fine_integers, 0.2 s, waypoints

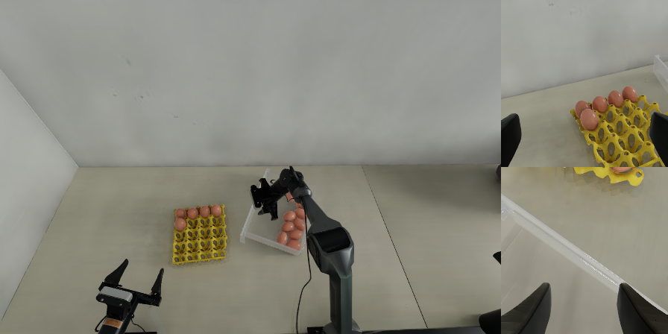R 442 -100 113, 6 42 -91, 96 23 17, 49. L 182 254 215, 97 -21 -12, -22 -97 -13, 99. Camera -49 -26 968, 63 -4 -78, -3 -100 3
44219,-10032,11266,-17445,-22886,-5597,4894,18222,25427,21490,22804,-3967,20475,9863

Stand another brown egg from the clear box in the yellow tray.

43509,-14971,11000,-17824,-25009,-3782,4798,18223,25417,21518,22803,-3967,20475,9880
